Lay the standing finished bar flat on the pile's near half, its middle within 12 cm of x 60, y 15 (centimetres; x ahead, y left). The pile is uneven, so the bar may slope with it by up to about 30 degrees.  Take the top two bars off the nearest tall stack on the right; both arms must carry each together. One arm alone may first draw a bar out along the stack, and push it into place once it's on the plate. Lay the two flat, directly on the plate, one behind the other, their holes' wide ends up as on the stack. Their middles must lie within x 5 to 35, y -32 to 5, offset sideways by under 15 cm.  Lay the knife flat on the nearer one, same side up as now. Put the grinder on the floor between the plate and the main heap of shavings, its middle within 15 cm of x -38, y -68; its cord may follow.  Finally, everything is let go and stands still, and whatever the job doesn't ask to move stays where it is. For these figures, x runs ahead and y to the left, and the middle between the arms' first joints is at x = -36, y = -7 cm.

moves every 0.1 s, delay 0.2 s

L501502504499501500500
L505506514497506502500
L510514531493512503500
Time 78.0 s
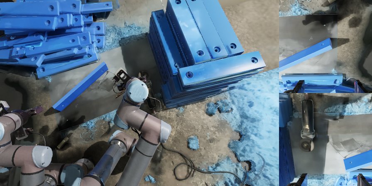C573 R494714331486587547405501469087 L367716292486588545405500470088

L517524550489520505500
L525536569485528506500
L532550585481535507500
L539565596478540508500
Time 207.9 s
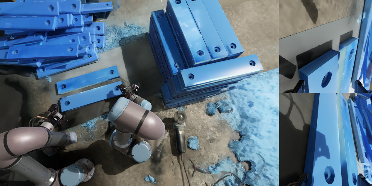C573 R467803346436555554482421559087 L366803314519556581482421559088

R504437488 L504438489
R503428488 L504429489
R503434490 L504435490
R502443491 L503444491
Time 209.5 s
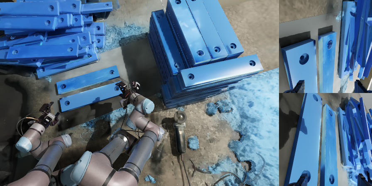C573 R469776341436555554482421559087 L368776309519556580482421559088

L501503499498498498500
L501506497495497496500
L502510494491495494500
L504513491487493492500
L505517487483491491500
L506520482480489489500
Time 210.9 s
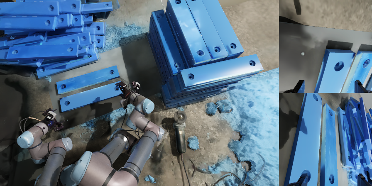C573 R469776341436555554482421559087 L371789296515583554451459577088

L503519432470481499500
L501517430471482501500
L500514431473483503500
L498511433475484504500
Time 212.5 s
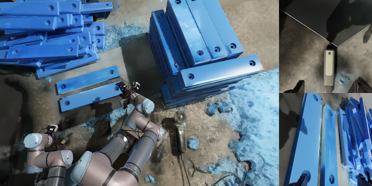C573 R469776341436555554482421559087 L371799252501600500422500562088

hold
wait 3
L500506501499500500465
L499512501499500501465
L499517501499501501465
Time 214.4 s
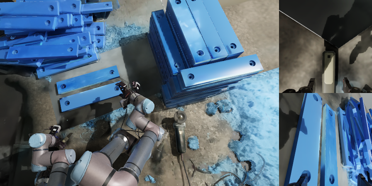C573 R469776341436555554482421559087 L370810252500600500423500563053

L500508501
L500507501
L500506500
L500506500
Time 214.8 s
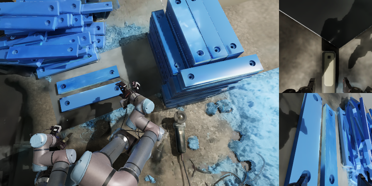C573 R469776341436555554482421559087 L370812252500600500423500563053

L500505500
L500505500
L500505500
L500505500
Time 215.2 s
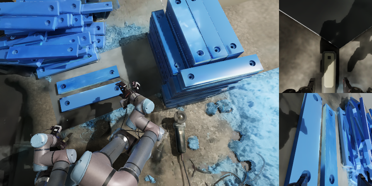C573 R469776341436555554482421559087 L370813252500600500423500563053

L500504501
L500504501
L500504501
L500504500
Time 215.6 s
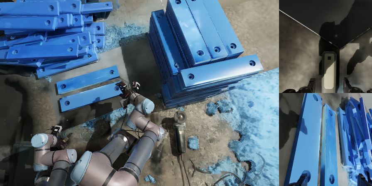C573 R469776341436555554482421559087 L370814252500600500423500563053

L500504500
L500504500
L500504500
L500503500
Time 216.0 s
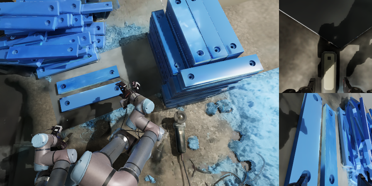C573 R469776341436555554482421559087 L369815252500600500423500563053

L500502500
hold
hold
L501500501500500500460
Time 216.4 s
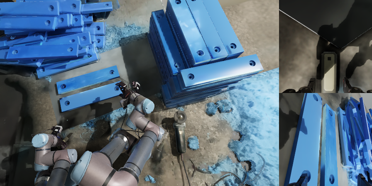C573 R469776341436555554482421559087 L369816252500600500423500563053

L501500501500500500460
L501500501500500500460
hold
L500500500500500500460
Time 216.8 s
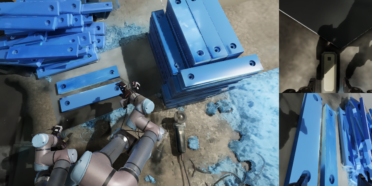C573 R469776341436555554482421559087 L369816252500600500423500563047

L500500500500500500473
L500500500500500500473
L500500500500500500473
hold
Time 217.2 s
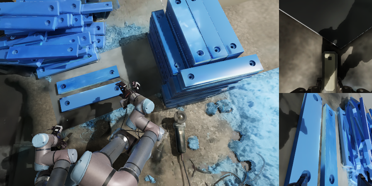C573 R469776341436555554482421559087 L370816252500600499423500563028

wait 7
L500489501
L500479502
L503461511
L506447520
L510440529
L512436534
L511444532
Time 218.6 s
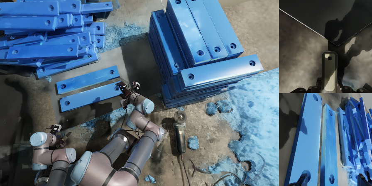C573 R469776341436555554482421559087 L370809255500600499423500563028

L510452528
L507467519
L504479512
L502488507
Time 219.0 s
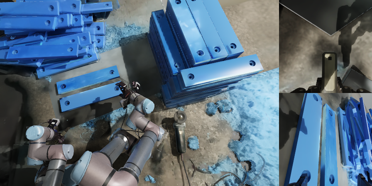C573 R469776341436555554482421559087 L373795262500600499423500563028

L501493504
L501496502
L501498501
hold
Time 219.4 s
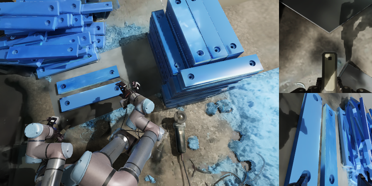C573 R469776341436555554482421559087 L373792264500600499423500563028

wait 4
L500499505500501500490
L503496519500505500490
L507492540500510500490
L513490565500516500490
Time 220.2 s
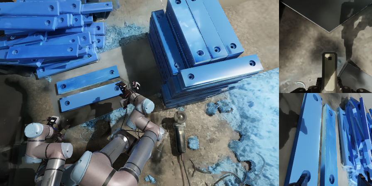C573 R469776341436555554482421559087 L374791265500600500423500563028

L520491589500521500490
L528496609500526500490
L536504623500529500490
L530506598500523500490
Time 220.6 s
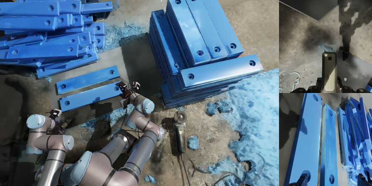C573 R469776341436555554482421559087 L376789278500600500430500572028

L535515600500524500490
L538523598500523500490
L541529597500523500490
L540531588500521500490
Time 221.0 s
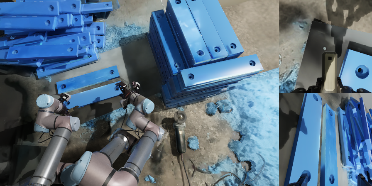C573 R469776341436555554482421559087 L384790304500600500447500585028

L533528569500517500490
L523520546500512500490
L514513527500507500490
L507508514500504500490
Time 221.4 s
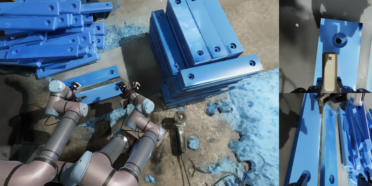C573 R469776341436555554482421559087 L393796325500600500463500593028

L503504506
L501503503
L500502501
hold
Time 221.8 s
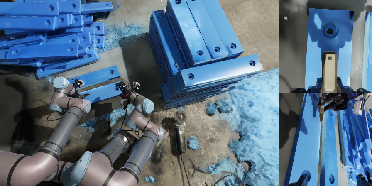C573 R469776341436555554482421559087 L396798330500600500467500594028

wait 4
L500506500
L500512500
L500518500
L500518499
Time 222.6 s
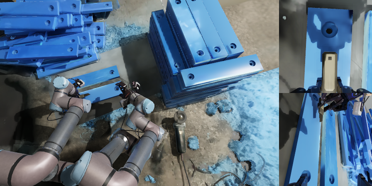C573 R469776341436555554482421559087 L396799331500600500467500595028

L500520499
L500521499
L500520499
L500515499499499500528
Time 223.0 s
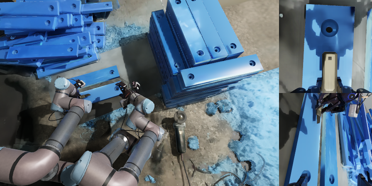C573 R469776341436555554482421559087 L396803331500600500467500595028

L500510499499499500528
L500506499499499500528
L500503499499500500528
L500502499500500500526
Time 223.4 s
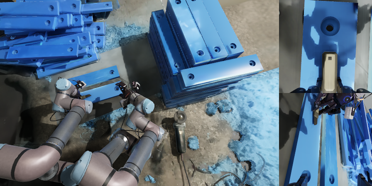C573 R469776341436555554482421559087 L396807331500600500467500594029

L500501499500500500508
hold
hold
hold
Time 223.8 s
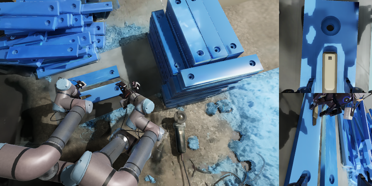C573 R469776341436555554482421559087 L396807331500600499467500594056

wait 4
L500489500
L500480500
L501462497500500500532
L502448495500500500532
L504436490500500500532
L505428486500500500532
L506426484500500500521
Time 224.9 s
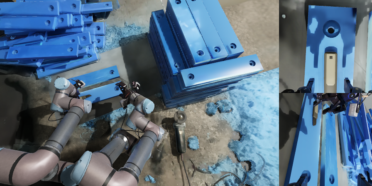C573 R469776341436555554482421559087 L396800330500600499467501594061

L506427483500500500505
L505438485
L504449487
L503466491
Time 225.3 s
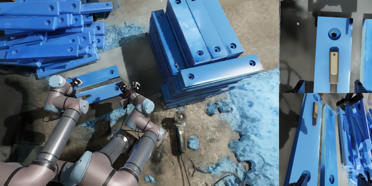C573 R469776341436555554482421559087 L397783326500600499467501594088

L502479495
L501488498
L501494499
L501497500
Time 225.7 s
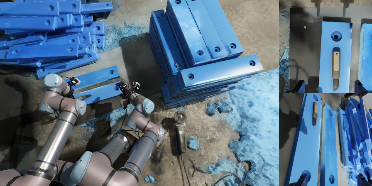C573 R469776341436555554482421559087 L398774324500600499467501594088

L501498500
hold
hold
hold
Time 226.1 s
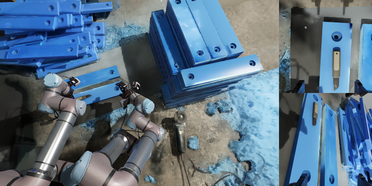C573 R469776341436555554482421559087 L398773323500600499467501594088

hold
hold
hold
hold
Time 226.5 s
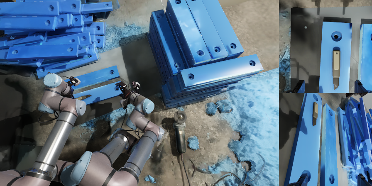C573 R469776341436555554482421559087 L398772323500600499467501594088

hold
hold
hold
hold
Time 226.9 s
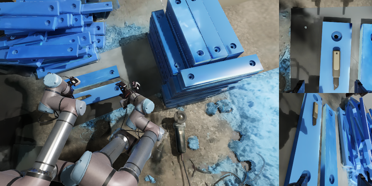C573 R469776341436555554482421559087 L398772323500600499467501594088

hold
hold
hold
hold
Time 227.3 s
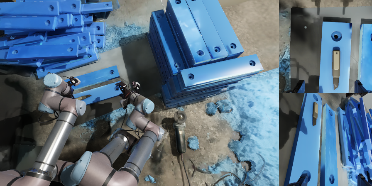C573 R469776341436555554482421559087 L398772323500600499467501594088

done
